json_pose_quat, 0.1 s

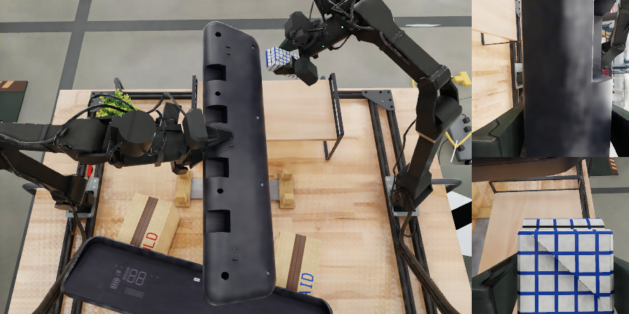R 274 -91 294, -3 74 -67, 100 0 -4, 54. L 13 42 376, 26 -91 -32, -3 -34 94, 55. Camera -305 13 1015, 41 0 -91, 0 -100 0
{"right": {"position": [0.274, -0.091, 0.294], "rotation": [0.300, -0.652, -0.641, -0.272], "gripper": 0.054}, "left": {"position": [0.013, 0.042, 0.376], "rotation": [0.573, 0.809, 0.061, 0.115], "gripper": 0.055}}

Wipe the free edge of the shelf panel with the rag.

{"right": {"position": [0.227, -0.067, 0.259], "rotation": [0.269, -0.615, -0.709, -0.216], "gripper": 0.040}, "left": {"position": [0.006, 0.095, 0.376], "rotation": [0.635, 0.763, 0.068, 0.103], "gripper": 0.040}}
